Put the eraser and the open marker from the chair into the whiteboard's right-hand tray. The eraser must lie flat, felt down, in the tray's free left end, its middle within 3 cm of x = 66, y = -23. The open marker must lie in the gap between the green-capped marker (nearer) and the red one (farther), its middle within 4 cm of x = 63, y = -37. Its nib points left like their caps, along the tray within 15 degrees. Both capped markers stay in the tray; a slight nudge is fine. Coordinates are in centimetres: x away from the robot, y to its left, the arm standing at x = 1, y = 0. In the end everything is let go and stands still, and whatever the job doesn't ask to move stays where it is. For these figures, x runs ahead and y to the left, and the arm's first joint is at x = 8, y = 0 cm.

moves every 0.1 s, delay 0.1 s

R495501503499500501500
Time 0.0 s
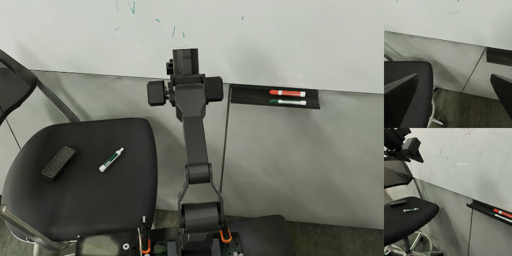C549 R494697457495563578600498508086

R491502506498500503500
R479504514496501507500
R470506520494503509500
R455512524492503511500
R447516526491504512500
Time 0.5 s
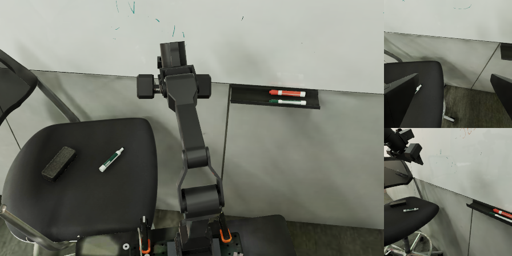C549 R482701465489568572599510506086

R440521524490504512500
R439523521489505511500
R438527515490505509500
R438529512491505508500
R438532507491505507500
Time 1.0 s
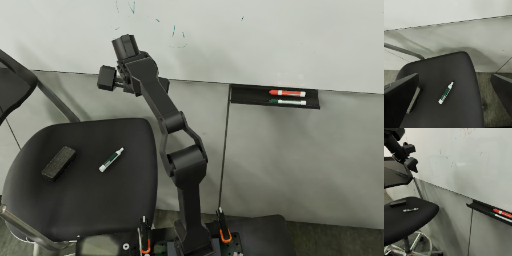C549 R450714474482578560596526495086

R439533504491506507500
R441535499492505506500
R441537496492505505500
R443540492493505504500
R445542490494505503500
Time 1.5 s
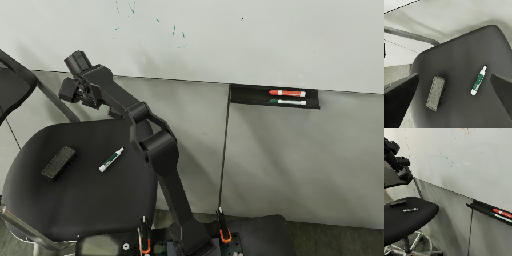C549 R421733473480584550593533482086

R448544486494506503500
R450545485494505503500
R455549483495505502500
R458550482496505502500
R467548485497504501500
